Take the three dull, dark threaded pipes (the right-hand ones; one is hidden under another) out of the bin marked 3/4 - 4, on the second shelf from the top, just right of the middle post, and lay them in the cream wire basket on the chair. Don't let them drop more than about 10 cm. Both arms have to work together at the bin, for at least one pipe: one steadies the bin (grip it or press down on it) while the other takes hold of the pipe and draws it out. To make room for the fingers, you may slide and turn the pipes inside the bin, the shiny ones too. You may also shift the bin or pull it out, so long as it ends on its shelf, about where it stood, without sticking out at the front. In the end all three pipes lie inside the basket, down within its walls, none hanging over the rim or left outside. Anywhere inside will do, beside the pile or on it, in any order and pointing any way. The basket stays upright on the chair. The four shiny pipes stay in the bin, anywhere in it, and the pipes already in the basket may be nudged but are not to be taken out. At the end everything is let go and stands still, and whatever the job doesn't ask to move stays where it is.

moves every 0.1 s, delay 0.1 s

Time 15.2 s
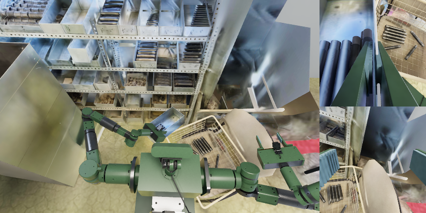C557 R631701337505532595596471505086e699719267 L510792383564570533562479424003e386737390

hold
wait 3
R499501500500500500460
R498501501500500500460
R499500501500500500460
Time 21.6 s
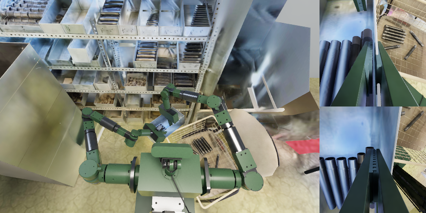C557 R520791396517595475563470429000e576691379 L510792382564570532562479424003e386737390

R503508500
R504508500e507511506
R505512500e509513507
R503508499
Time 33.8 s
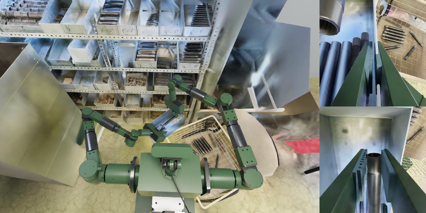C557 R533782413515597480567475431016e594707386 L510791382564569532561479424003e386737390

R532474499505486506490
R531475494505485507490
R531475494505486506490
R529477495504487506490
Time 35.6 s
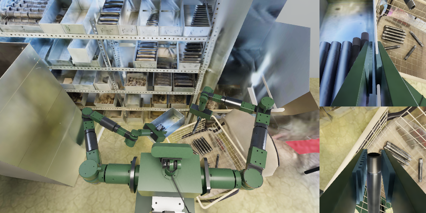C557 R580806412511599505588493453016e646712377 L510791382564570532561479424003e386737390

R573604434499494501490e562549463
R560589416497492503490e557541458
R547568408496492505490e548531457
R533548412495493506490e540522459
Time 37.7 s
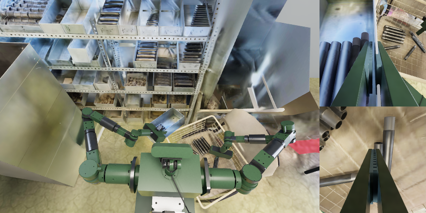C557 R610846355501600499594499467000e679732352 L510791382564570532561479424003e386737390

R455465515499505499500
R456467513498505498500
R455466514499504498500
R454467513499504498500
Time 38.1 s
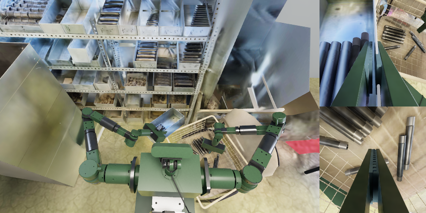C557 R591832362503600497591496460000e666728366 L510791382564570532561479424003e386737390

R455467513499504498500
R456467513499504498500
R456468512498505498500
R455467513498505498500
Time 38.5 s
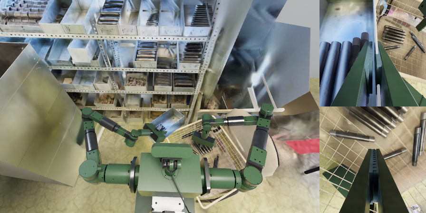C557 R575819368506600494588492454000e650724377 L510791382564570532561479424003e386737390

R455467513499504498500
R455467512499504498500
R456467512498505498500
R456467513498506498500
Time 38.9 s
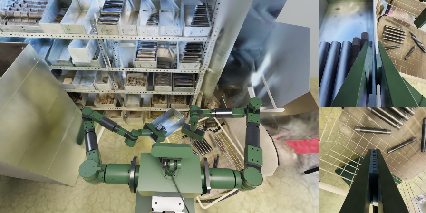C557 R554804375509599490583487446000e629718385 L510791382564570532561479424003e386737390

R457468515498506498500
R457468517498506498500
R457468520498508497500
R457468522498509496500
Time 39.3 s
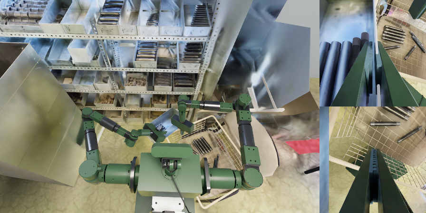C557 R536790383511598486576482438000e610712387 L510791382564570532561479424003e386737390

R458469522497509496500
R460470522497508496500
R463472522497508497500
R465473519498508497500
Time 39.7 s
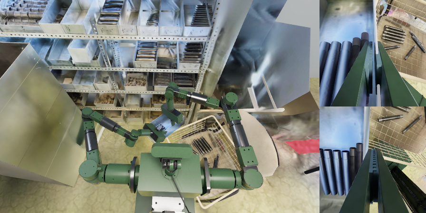C557 R520777394514597479566475429000e591707386 L510791382564570532561479424003e386737390

R481486510499504498500
R495497501
hold
hold
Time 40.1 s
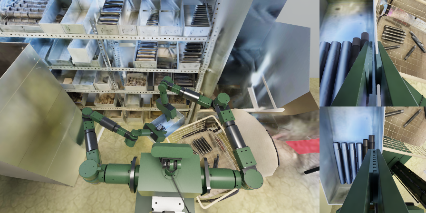C557 R514773397515596478564474427000e582708385 L510791382564570532561479424003e386737390

hold
R499519499e502511503
R499561494502501501500e507533507
R499589486502501503500e512549508
R500572484e509542505
R500531491e503519501
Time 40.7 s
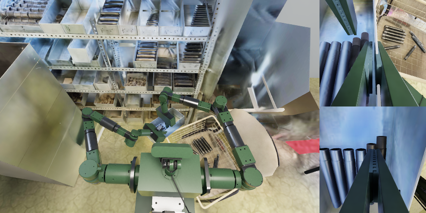C557 R514802392513597480564476427000e584718387 L510791382564570532561479424003e386737390

R500506497
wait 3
R500501501
R500503501
R500503500
R500503500
R500503499
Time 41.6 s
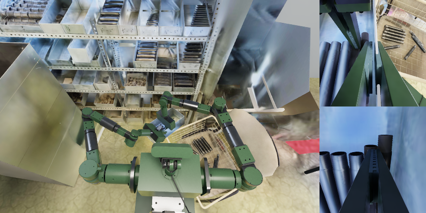C557 R514804392512597480563477426000e585722387 L510792382564570532562479424003e386737390

R500500500
R500500500
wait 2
R504501504
R508501507
R509501508
R509501508
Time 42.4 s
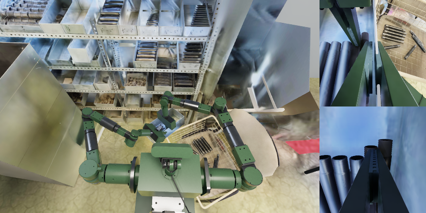C557 R516804393512597480564477426000e586722387 L510792382564570532562478424003e386737390

R509501508
R510501509
R506501505
R505501505
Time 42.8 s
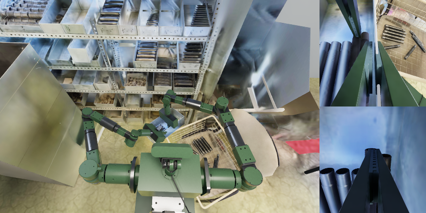C557 R519804396512597480564477426000e589722388 L510792382564570532562479424003e386737390

R507500506
R506500505
R505501505
R506501505
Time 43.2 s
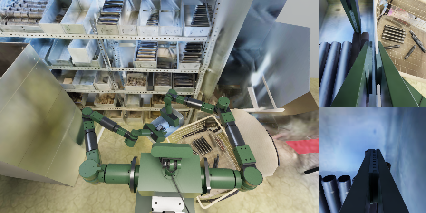C557 R521804398512597480564477426000e591722388 L510792382564570532562479424003e386737390

R507501505
R504500504
R499495502498500498500
R496490501495500496500
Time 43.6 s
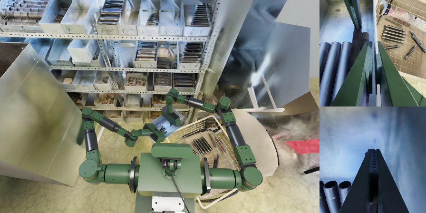C557 R524804400513597479562475426000e589722387 L510791382564570532561479424003e386737390

R495487501492499493525
R493485500491499492525
R495491500495500495515
R498498498
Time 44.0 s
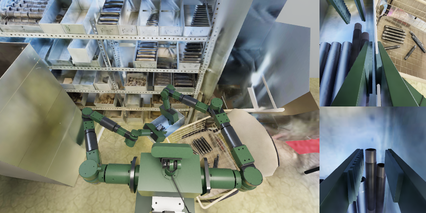C557 R522799400522592469561462430025e580722386 L510791382564570532561479424003e386737390

hold
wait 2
R500504500
R500509499
R500511498
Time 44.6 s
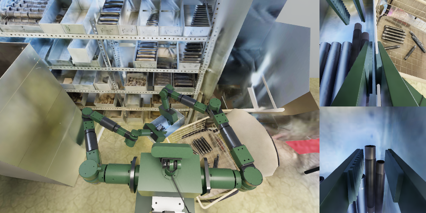C557 R522801400522592468561461430025e578723385 L510791382564570532561479424003e386737390

R501511498500501501500
R501510497
R502509498
R502509498
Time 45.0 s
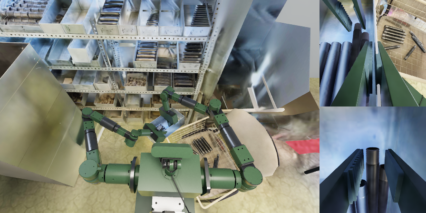C557 R522805399521592468561462430025e579725386 L510791382564570532561479424003e386737390

R501509498
R500505499500500500475
R501501500500500500475
R501500500500500500484
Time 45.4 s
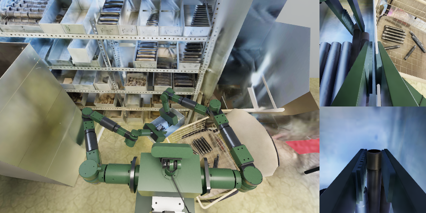C557 R522807398521592468561462430016e580726386 L510791382564570532561479424003e386737390

R500500500500500500484
R500500500500500500484
R503489507
R507479515
R511468521
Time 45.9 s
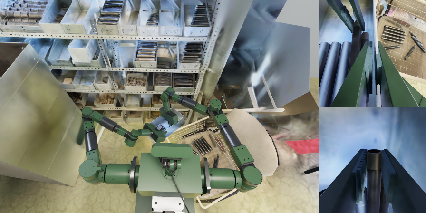C557 R524804401522592468561462430016e580723386 L510791382564570532562479424003e386737390

R513460525
R514458525
R515459524
R524462513505504503490
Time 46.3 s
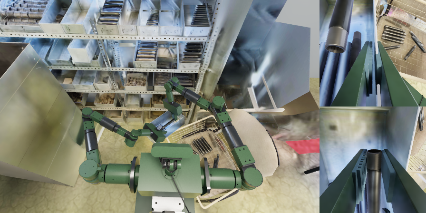C557 R530786412522592468561462430016e586714386 L510791382564570532561479424003e386737390

R532465501509507505490
R540466497511508506490
R541468494512509507490e578480499
R541470491512508507490e573483493
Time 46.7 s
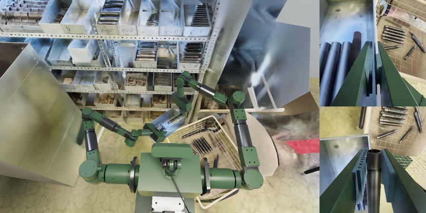C557 R545772409511598481554478419016e610703386 L510791382564570532561479424003e386737390

R541470492512509506490
R536474493510508505490
R529479495508507505490
R516488498504504503490
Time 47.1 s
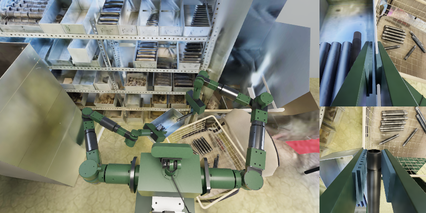C557 R560761405502600496545495411016e632697380 L510791382564570532561479424003e386737390

R504496500
hold
hold
R504509503501501500490e505505500
R517535510502503500490e516518499
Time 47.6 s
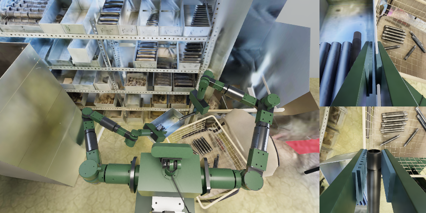C557 R561761406501600498544498410016e640699378 L510791382564570532561479424003e386737390

R535568515503506499490e531534497
R553597512504507498490e543548492
R563614499504505498490e550555484
R571625478503504498490e555559474
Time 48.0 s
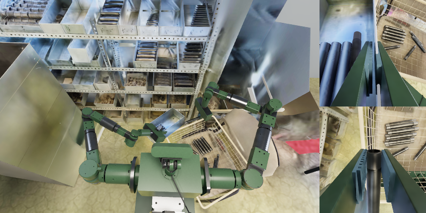C557 R581799409503600504537502407016e654714373 L510791382564570532561479424003e386737390

R572623454501501498490e555556465
R565609435499498500490e551548459
R554592419497496502490e545539456
R542569420496496503490e536528459
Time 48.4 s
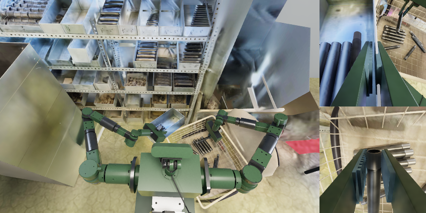C557 R607846384504600504540503408016e673733358 L510791382564570532561479424003e386737390

R528547431496497503490e526519467
R515525456497498502490e515510480
R506509482e506503492
R502501497
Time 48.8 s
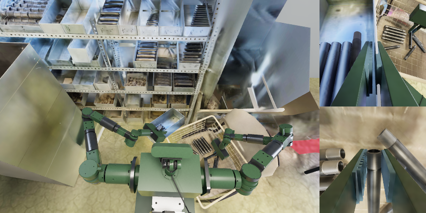C557 R614858363500600500542500409016e682740347 L510791382564570532561479424003e386737390

hold
hold
hold
R500500500500500500514
R500500500500500500511
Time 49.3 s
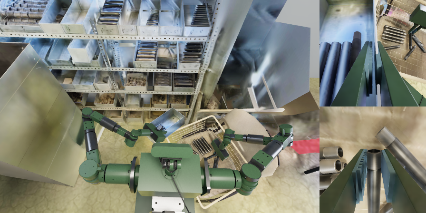C557 R614859363500600500542500409019e682740347 L510791382564570532561479424003e386737390

R500500501500500500507
hold
hold
hold
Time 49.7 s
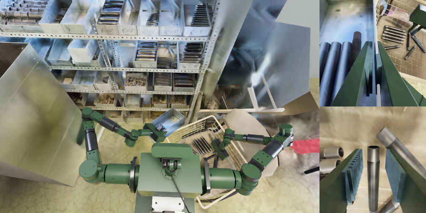C557 R614858363500600500542500409027e682739347 L510791382564570532561479424003e386737390

hold
R498481500
R495461501
R479458506499499499500
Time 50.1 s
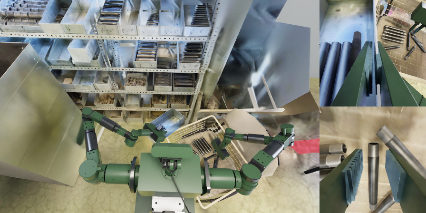C557 R613851363499600500543500410027e681737349 L510791382564570532561479424003e386737390

R465461510
R458463510498498499500
R457464511498497499500
R456466511498498499500
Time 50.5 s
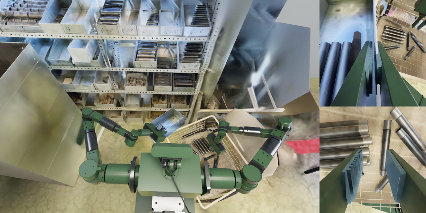C557 R597834368501600497545497411027e673731359 L510791382564570532561479424003e386737390

R455465511498498499500
R457465511498498499500
R456464511498498498500
R456466510498498499500
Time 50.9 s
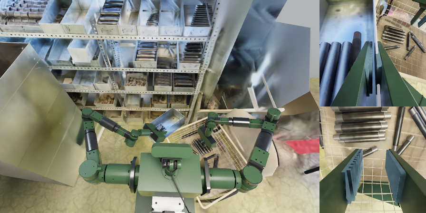C557 R579820373504600493547492412027e657727373 L510791382564569532561479424003e386737390

R455466510498497499500
R456464511498498499500
R456464510498498499500
R457466510498497498500
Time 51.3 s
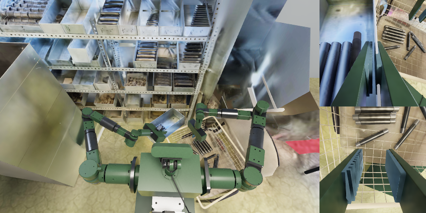C557 R560805379505599490549489413027e638721382 L510791382564569532561479424003e386737390

R456465510498497498500
R456465513497497498500
R456466516495496498500
R458468518494495497500
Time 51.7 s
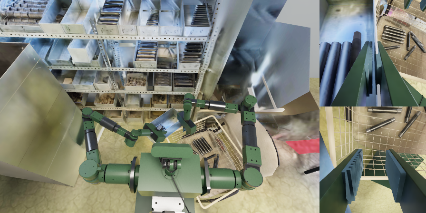C557 R542790386509599485553483417027e617714387 L510791382564569532561479424003e386737390

R460469522494495496500
R460469523493495496500
R459469523493494496500
R462472520493494496500
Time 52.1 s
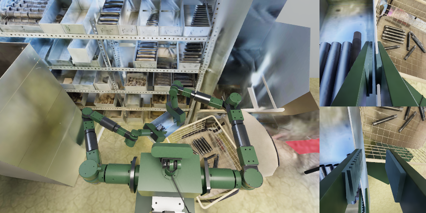C557 R526777397516596476559471424027e593709386 L510791382564569532561479424003e386737390

R465474520494495497500
R480485510497497498500
R495497501
hold
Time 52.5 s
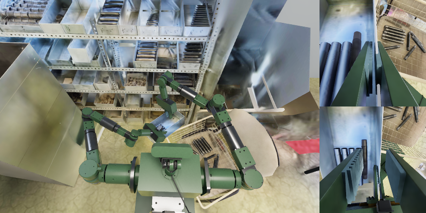C557 R516769401520594472562466429027e575708383 L510791382564569532561479424003e386737390

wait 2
R500521499e501512503
R501566494498501499500e504539507
R502596484496501499500e505559507
R502579481496500499500e505549504
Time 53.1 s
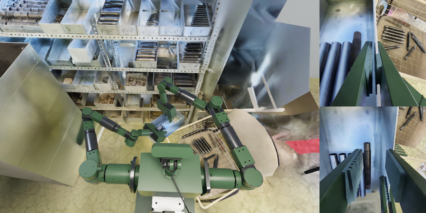C557 R517787400520593470561464429027e575715384 L510791382564569532561479424003e386737390

R502536489e502522501
R500507498
hold
hold
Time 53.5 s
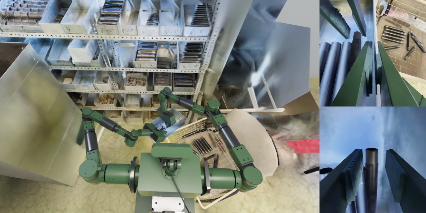C557 R518803396521592467560461430027e576726385 L510791382564569532561479424003e386737390

hold
R500504499
R500508498501500501500
R500508498
R501508498
R502508498
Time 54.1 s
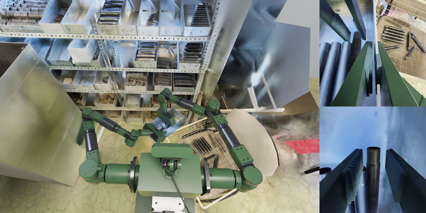C557 R517805395520593468561463430027e577727385 L510791382564569532561479424003e386737390

R502508498
R501505499500500500473
R500502500500500500473
R500500500500500500484
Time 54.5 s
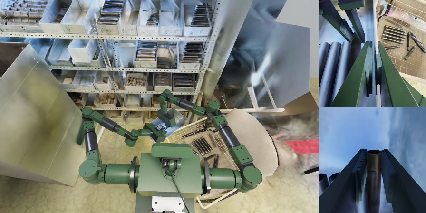C557 R518807395520593468561463430017e578728385 L510791382564570532562479424003e386737390

R500500500500500500484
R500500500500500500484
R505489509
R510479517
R516470525
R520464530
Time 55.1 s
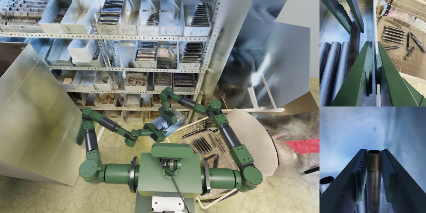C557 R522800401521593468561463430016e579724386 L511791382564569532561479424003e386737390

R522463531
R521463531
R528464520504503502490
R534465508508506504490
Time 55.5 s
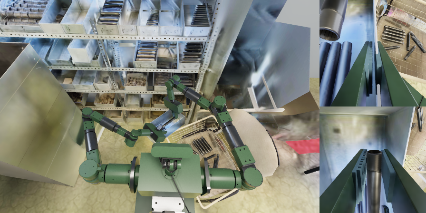C557 R532785412519594470560465428016e589714386 L511791382564569532561479424003e386737390

R541465500510508506490
R543467494512509506490
R545468492513509506490
R543468491513509507490e574482487
